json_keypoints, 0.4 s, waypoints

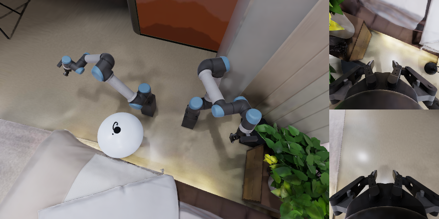R 27 -1104 207, -2 -47 -88, -100 4 0, 50. L 323 576 522, 24 10 -97, 36 -93 -1, 60. Camera 734 191 1629, -39 -13 -91, -31 95 0
{"right": {"points": [29.5, -1048.2, 312.5, 62.3, -1105.7, 206.5, -7.8, -1103.1, 206.6]}, "left": {"points": [294.9, 563.3, 638.1, 337.9, 538.4, 521.7, 309.0, 613.1, 522.6]}}

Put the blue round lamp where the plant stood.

{"right": {"points": [29.5, -1048.4, 312.7, 62.2, -1105.8, 206.6, -7.6, -1103.1, 206.6]}, "left": {"points": [328.9, 348.1, 624.4, 360.7, 312.9, 507.1, 349.2, 392.3, 507.6]}}
